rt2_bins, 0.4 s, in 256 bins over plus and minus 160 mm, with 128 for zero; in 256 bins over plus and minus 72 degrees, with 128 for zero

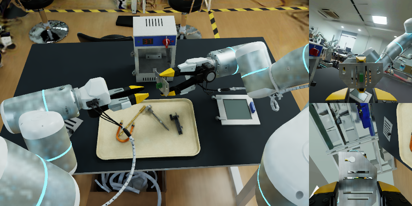R 653 -28 223, -33 94 5, -31 -6 -95, 60. L 626 39 217, 34 -94 -3, -89 -33 31, 35. Camera 76 26 857, 62 -3 -79, -4 -100 1

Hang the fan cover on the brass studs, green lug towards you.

0 128 128 128 128 128 128 220 131 121 131 128 129 129 215
